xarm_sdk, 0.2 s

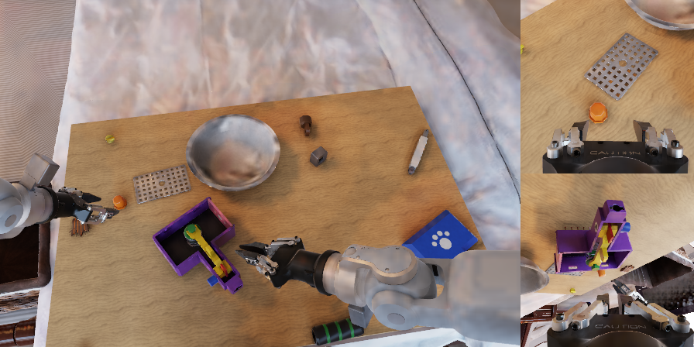R 368 28 262, 40 77 -50, -81 55 22, 13. L 521 340 145, 43 -31 -85, -56 -83 1, 57. Camera 86 -6 977, 53 0 -85, 0 -100 0
right.set_servo_cartesian([368.4, 28.0, 261.8, 156.5, 57.2, -144.5])
right.set_gripper_position(108)
left.set_servo_cartesian([520.5, 340.3, 144.8, 179.2, -32.0, -33.8])
left.set_gripper_position(483)

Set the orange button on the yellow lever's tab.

right.set_servo_cartesian([370.9, 21.4, 273.6, 149.1, 61.5, -148.4])
right.set_gripper_position(116)
left.set_servo_cartesian([533.1, 350.5, 144.7, 179.9, -30.4, -32.2])
left.set_gripper_position(490)
